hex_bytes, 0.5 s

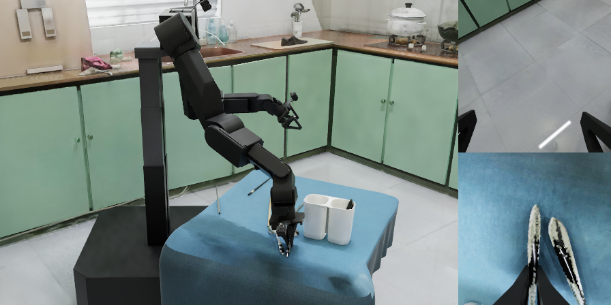R 190 843 1483, 15 99 -4, -95 15 27, 7. L 304 697 2300, 82 56 10, 2 15 -99, 99. Base. Camera 856, 0 34 94, 100 0 0

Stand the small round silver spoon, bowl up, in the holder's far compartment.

7D87FF79D7E778E849FFF80080080080080080002E800800800
